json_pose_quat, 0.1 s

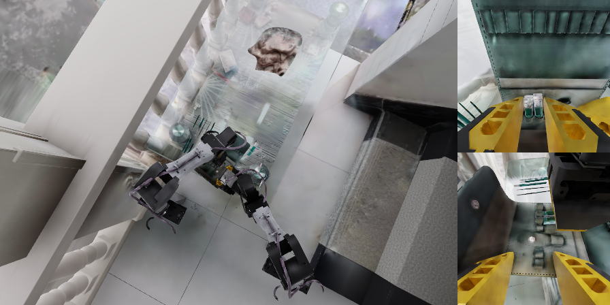R 245 130 15, 12 81 -58, 99 -14 0, 53. L 303 195 17, -5 -3 -100, -17 -99 4, 25. Camera 226 88 1043, 12 6 -99, 46 -89 0
{"right": {"position": [0.245, 0.130, 0.015], "rotation": [0.299, -0.672, -0.582, -0.348], "gripper": 0.053}, "left": {"position": [0.303, 0.195, 0.017], "rotation": [0.016, 0.996, -0.085, -0.025], "gripper": 0.025}}

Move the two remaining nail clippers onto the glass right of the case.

{"right": {"position": [0.237, 0.114, -0.009], "rotation": [0.290, -0.683, -0.583, -0.331], "gripper": 0.052}, "left": {"position": [0.342, 0.194, 0.035], "rotation": [0.004, 0.996, -0.083, 0.042], "gripper": 0.023}}
